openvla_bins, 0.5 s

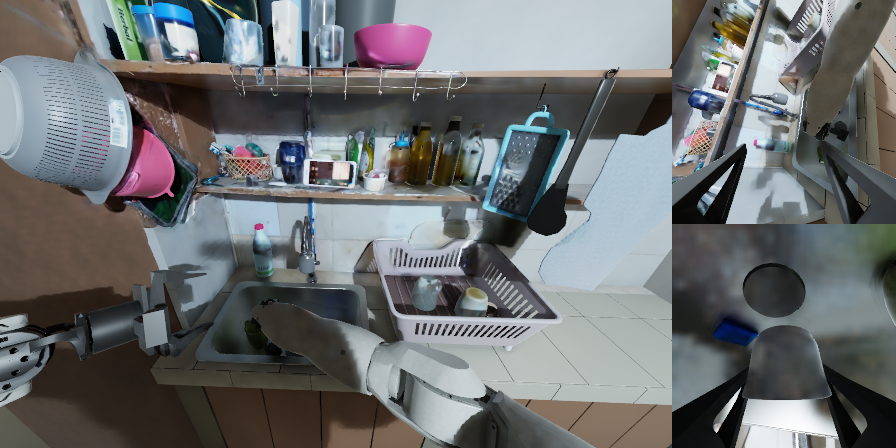R -130 338 801, 24 48 84, -90 -22 38, 79. L -245 139 434, 64 -7 76, 15 99 -4, 89. Base. Camera 742, 1 -90 -44

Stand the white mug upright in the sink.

139 147 141 128 131 128 106 128 128 128 128 128 128 254 128 128 128
